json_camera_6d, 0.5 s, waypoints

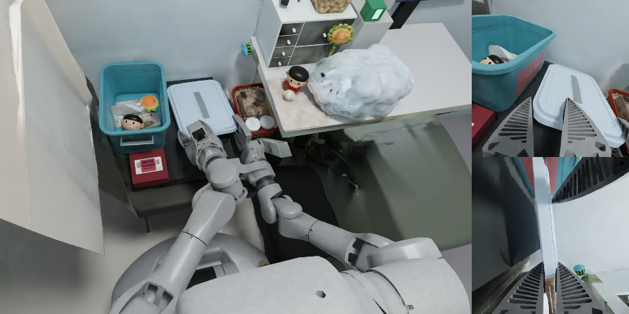R -3 -121 1117, -36 -82 44, 23 -54 -81, 21. L -142 -88 1052, -37 -46 81, 87 -48 13, 62. Camera 982, 14 -45 -88
{"right": {"position": [-0.003, -0.121, 1.117], "rotation": [-0.902, 0.193, -0.386, 0.232, -0.538, -0.810], "gripper": 0.021}, "left": {"position": [-0.142, -0.088, 1.052], "rotation": [-0.324, -0.752, -0.573, 0.870, -0.476, 0.133], "gripper": 0.062}}

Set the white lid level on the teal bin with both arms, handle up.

{"right": {"position": [0.000, -0.132, 1.085], "rotation": [-0.867, 0.115, -0.484, 0.396, -0.430, -0.811], "gripper": 0.007}, "left": {"position": [-0.140, -0.102, 1.029], "rotation": [-0.290, -0.754, -0.589, 0.888, -0.442, 0.129], "gripper": 0.061}}
